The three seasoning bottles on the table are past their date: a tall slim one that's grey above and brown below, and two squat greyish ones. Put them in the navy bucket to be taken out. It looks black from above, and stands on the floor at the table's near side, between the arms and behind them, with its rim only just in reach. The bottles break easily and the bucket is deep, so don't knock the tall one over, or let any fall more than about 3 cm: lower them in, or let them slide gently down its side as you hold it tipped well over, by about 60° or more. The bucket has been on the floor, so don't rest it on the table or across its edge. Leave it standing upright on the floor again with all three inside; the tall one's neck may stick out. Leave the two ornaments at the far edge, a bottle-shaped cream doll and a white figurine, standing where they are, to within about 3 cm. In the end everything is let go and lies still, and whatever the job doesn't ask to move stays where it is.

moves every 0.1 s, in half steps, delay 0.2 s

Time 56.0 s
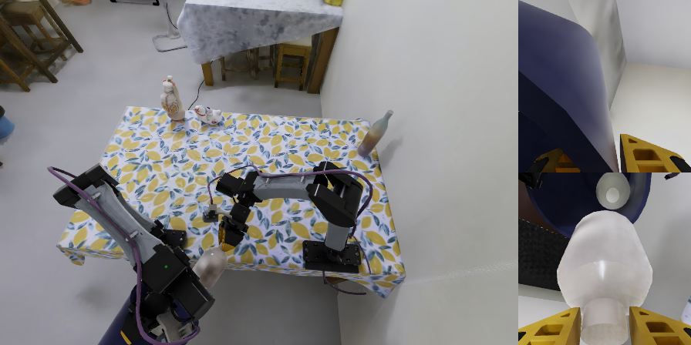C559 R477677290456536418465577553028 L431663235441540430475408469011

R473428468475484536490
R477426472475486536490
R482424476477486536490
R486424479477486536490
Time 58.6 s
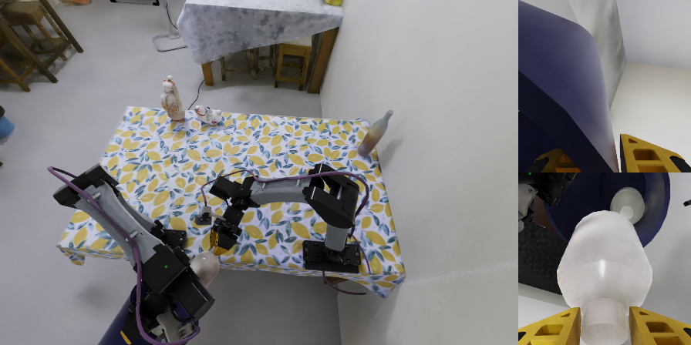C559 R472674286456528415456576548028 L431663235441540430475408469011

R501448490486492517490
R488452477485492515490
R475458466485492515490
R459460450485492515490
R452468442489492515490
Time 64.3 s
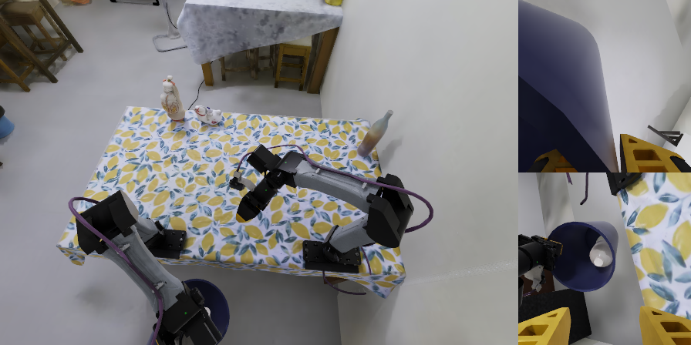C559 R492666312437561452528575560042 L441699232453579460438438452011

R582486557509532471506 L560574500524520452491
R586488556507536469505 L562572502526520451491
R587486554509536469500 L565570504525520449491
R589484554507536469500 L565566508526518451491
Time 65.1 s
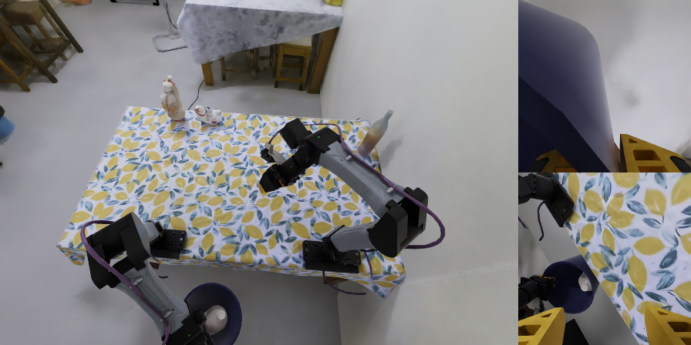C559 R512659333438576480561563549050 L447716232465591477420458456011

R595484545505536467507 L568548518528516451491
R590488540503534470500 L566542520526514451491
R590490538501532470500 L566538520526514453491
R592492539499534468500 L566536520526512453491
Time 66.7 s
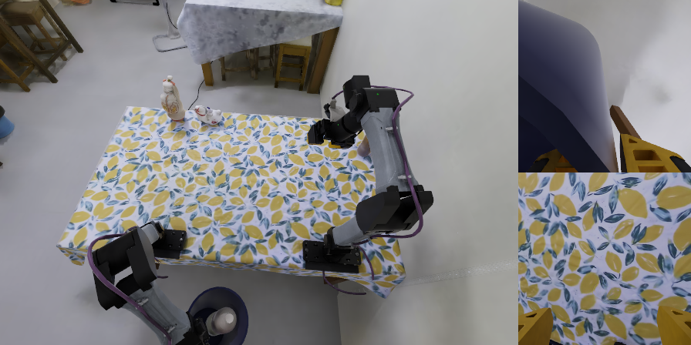C559 R557645366471592525596529504066 L450726231474596487412471463011

R596496533494540476500 L557516525524506462491
R597496531494542476500 L557516527524506462491
R599496531496542476500 L555516529522504462491
R597494531496540476500 L553514529523504464491
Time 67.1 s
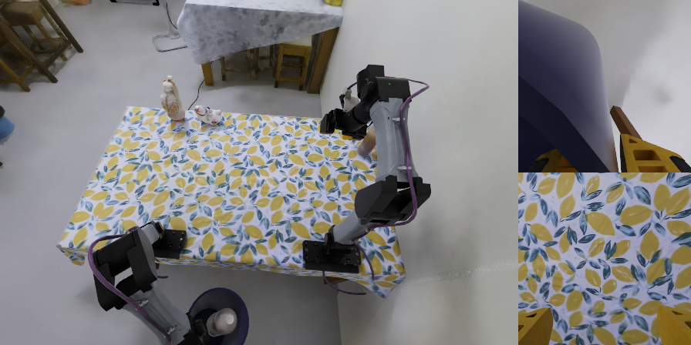C559 R568642373481594530597522490066 L451726231475596487411472463011

R599496531498542476500 L553514529523504464491
R601496531498542476500 L553514529523504464491
R606494532498544476500 L553514529523504464491
R608492536500544476500 L553514529523504464491
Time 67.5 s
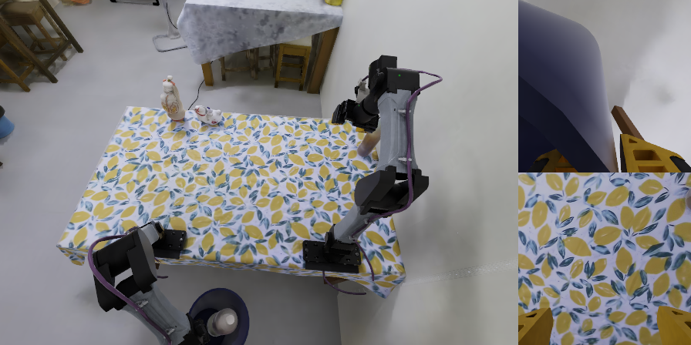C559 R579639380493594535596516476066 L451726231475596487411472464011

R610496534500546476500 L553514529523504464491
R609498530500546478500 L553512529521502466491
R609496530502546478500 L551510527519502468491
R611494532506546477500 L547508526517502470491
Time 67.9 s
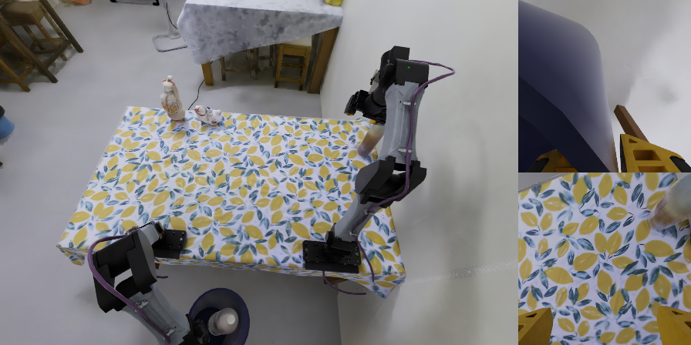C559 R591636387506592538592510462066 L451727231477597489410475464011

R611496532506546475500 L544506524517500472491
R614494533510548475500 L544506524515500472491
R616496537512546475500 L544506524515500472491
R612496536514544477500 L542508524517500472491
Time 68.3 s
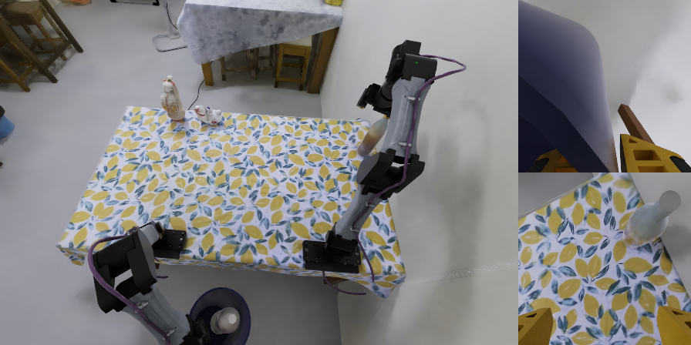C559 R604635393519590540586505448066 L452727231479597490410476465011

R597496531514538479500 L542508524517500472491
R585502526512534481500 L542506524517500472491
R575508523512530481500 L542506524515500472491
R568512522510528483500 L542506524515500472491
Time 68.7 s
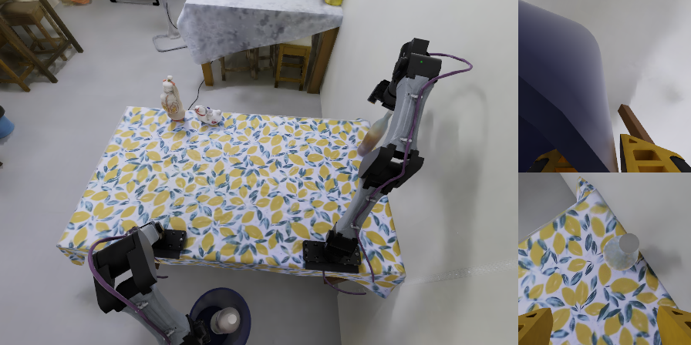C559 R615635397530587540578502438066 L452727231479597490409477465011

R564518518509526485500 L542506524515500472491
R559506512511524485500 L542506524515500472491
R555504509509522487500 L542506524515500472491
R547504504507520487500 L542506524516500474491
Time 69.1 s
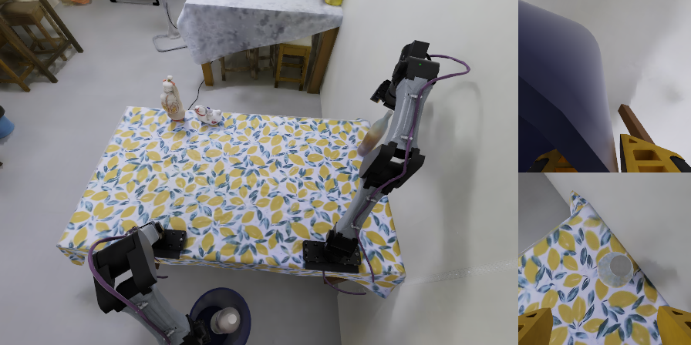C559 R619637401534584542575502434066 L452727231479597490409477465011

R542502502507520487500 L538506522514500475491
R540510502505518489500 L534504519514500479491
R538504500505518489500 L532504517512500481491
R536494499507518487500 L530504517510500481491
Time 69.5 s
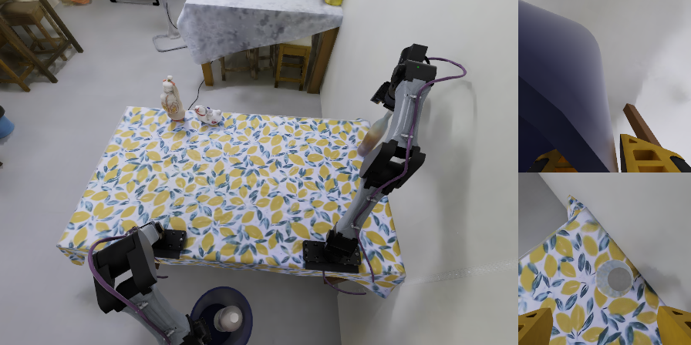C559 R621641403536584541574502432066 L454727232482598492409481464011

R536490495507518489500 L530504515510500481491
R533490493505518489500 L530504517510500481491
R533486491505516489500 L530504517510500481491
R533486491505516489500 L528504517512500483491
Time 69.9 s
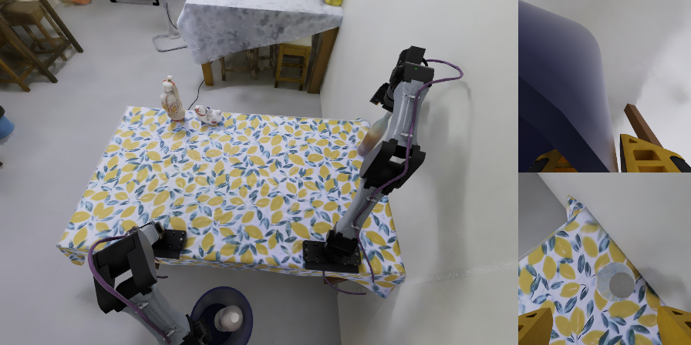C559 R622642403536584541574502432066 L454727232483598492409481464011

R533486491505516489500 L528504517512500483491
R533486491505516489500 L528504517512500483491
R533486491505516489500 L528504517512500483491
R529488491505516489500 L528504517512500483491
R519490492503512492500 L528504517510500483491
R509490493504506496500 L524502518511500485491
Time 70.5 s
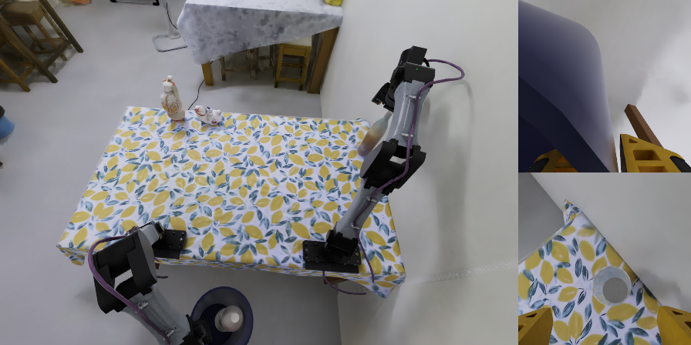C559 R624642403539582541571501430066 L454727232483598492408482464011

R506486495504504496500 L520502516509500487491
R503486494 L515502513507500489491
R501486494 L513502513507500491491
R501486494 L513502513507500491491
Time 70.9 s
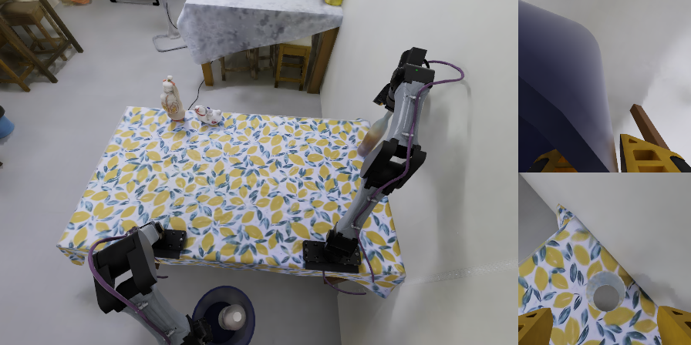C559 R626642403541582540569500428066 L456728233486599494408485464011

R501486494 L513502511507500491491
R501486494 L513502513507500491491
R501486494 L513502513507500491491
R501486494 L513502513507500491491
R501486494 L513502513507500491491
R499486494 L513502513507500491491
R501486494 L513502511507500491491
R499486494 L509500509505500493491
R499486494 L507500507
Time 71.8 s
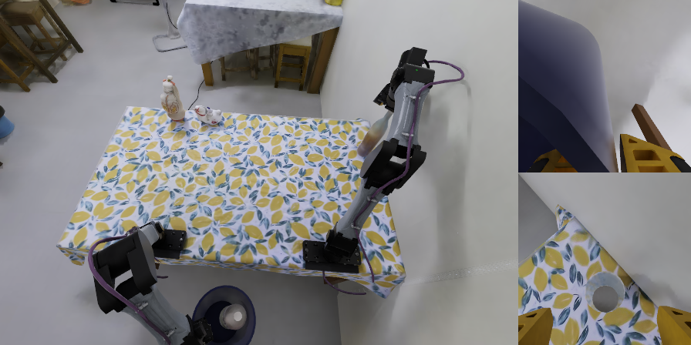C559 R626642403542582540569500428066 L456728233488599495408487464011

R501486494 L503500506
R501486494 L502500504
R501486494 L502500504
R508502497 L502500504
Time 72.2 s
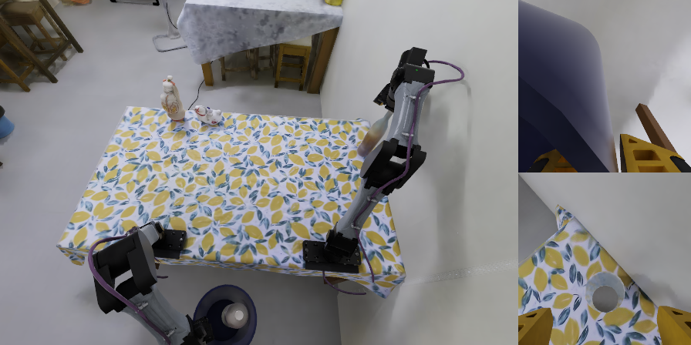C559 R626642403542582540569500428066 L457728234490599496407489464011

R514518501506502495500 L502500504
R519536506504502498489 L500500504
R519542514506502495489 L500500504
R518532522508500495488 L502500504
R512526523508500495494 L500500504
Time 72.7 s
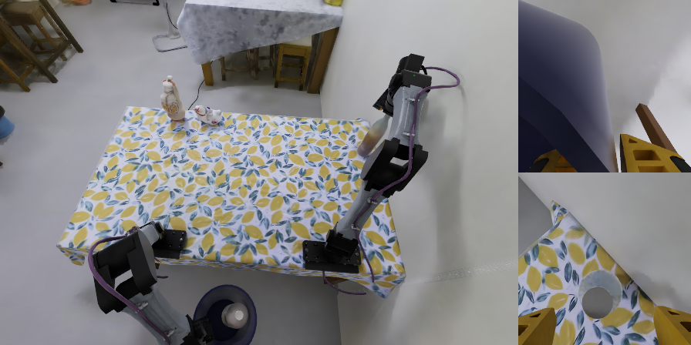C559 R627648402542582538568499427059 L457728234490599496407489464011

R510508519508500495486 L500500504
R509504515508500495489 L500500504
R507504509504500498485 L500500504
R505506506502500498490 L500500504
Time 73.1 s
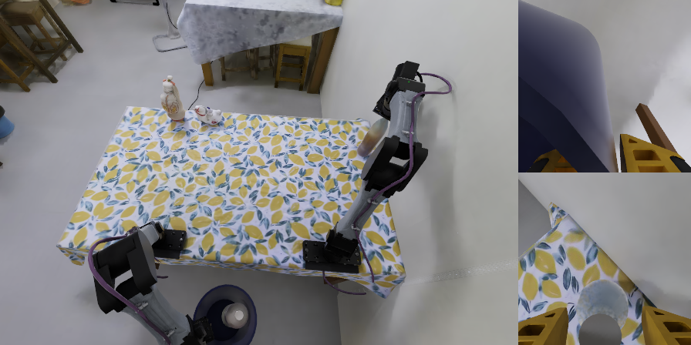C559 R629653405543581540568500427043 L457728234490599496407489464011

R504502504502500498487 L500500504
R502504502500500498491
R502504500500500498474
R502502500500500498478
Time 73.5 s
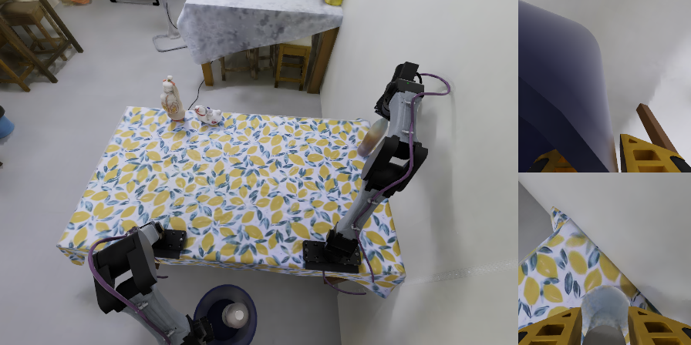C559 R629654406543580541568501427022 L458728234490599497407490464011

R502502500500500498481
R502502500500500498482
R502502500500500498482
R502480500504500498490
R502458502508500495490
R505430506515500491490
R509404511523502486490
R503380512523500486490
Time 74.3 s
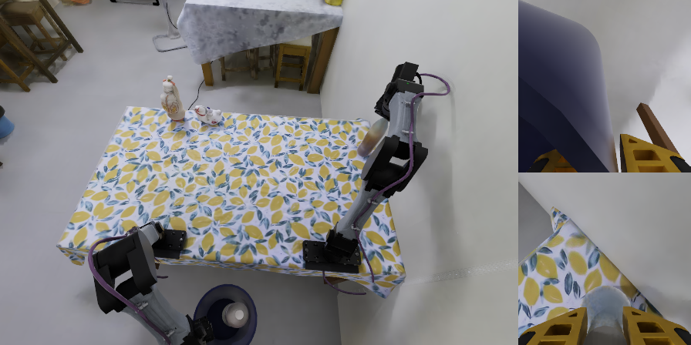C559 R629654406543580541568501427020 L457728234490599497407490464011

R500358516527496483490
R473370507517484486490
R447406495503470492490
R425444475489460495490
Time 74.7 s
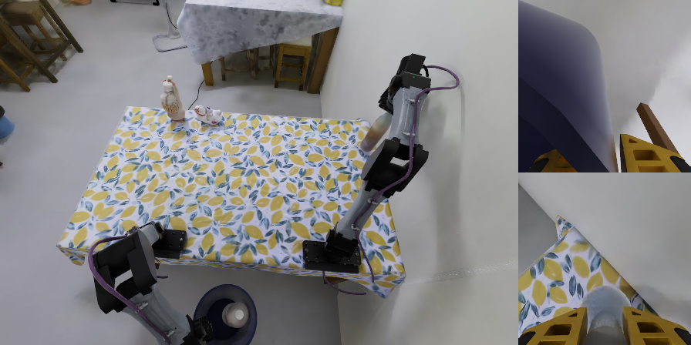C559 R629643406545577545568503427020 L457728234490599497407490464011

R406456467486450497490
R398446461492446497490
R399430455497444494490
R401426449501444494490
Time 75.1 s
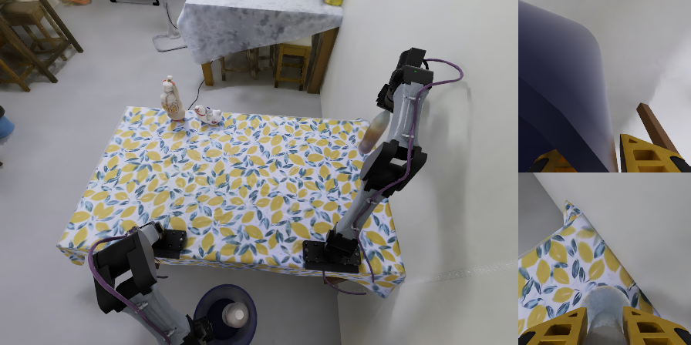C559 R621642403538582543578497437020 L457728234490599497407490464011

R405430449503444494490
R405446449502444496490
R403456451500444496490
R403462453500442496490
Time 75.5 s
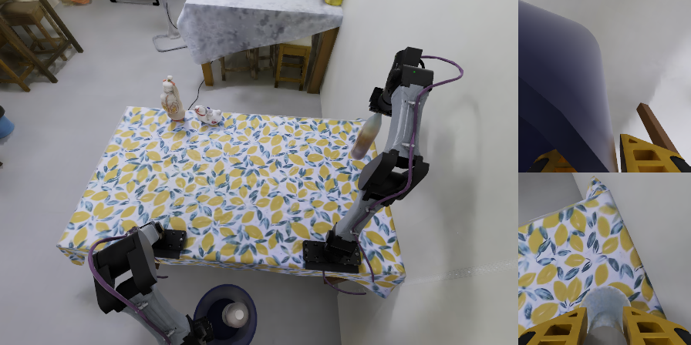C559 R609637395527585546590495457020 L457728234490599497407490464011

R401462451502442498490
R403462449504442500490
R405462447504444500490
R404464445506444499490
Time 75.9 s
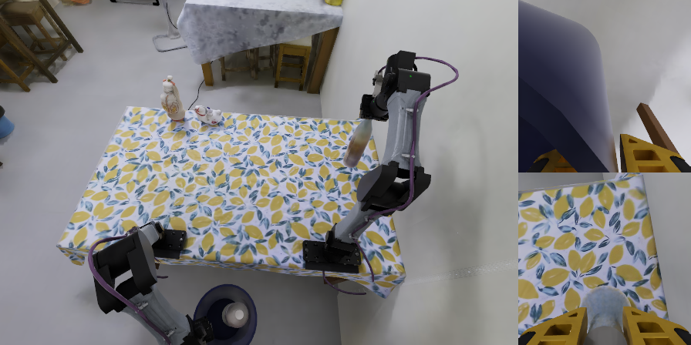C559 R595636386515588546598493482019 L457728234490599497407490464011

R402470445506442501490
R402474445506442501490
R404474445506442503490
R404476445506442503490
